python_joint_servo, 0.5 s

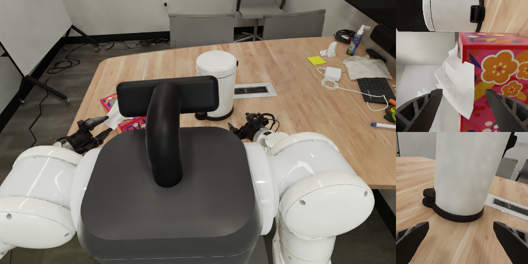R joints -100 -81 99 -104 -8 12 33, 499 -201 97, 89 36 -29, 42 -89 19, 81. L joints 92 -35 -77 -71 54 -43 28, 485 331 119, 78 -62 -9, -7 6 -100, 55. Camera -172 -36 749, 68 0 -73, -3 -100 -3
right.servo_j([-1.746, -1.405, 1.724, -1.809, -0.140, 0.212, 0.571])
right.gripper.move(0.081)
left.servo_j([1.598, -0.613, -1.339, -1.240, 0.944, -0.748, 0.481])
left.gripper.move(0.055)

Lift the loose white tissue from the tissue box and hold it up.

left.servo_j([1.554, -0.606, -1.268, -1.220, 0.939, -0.722, 0.514])
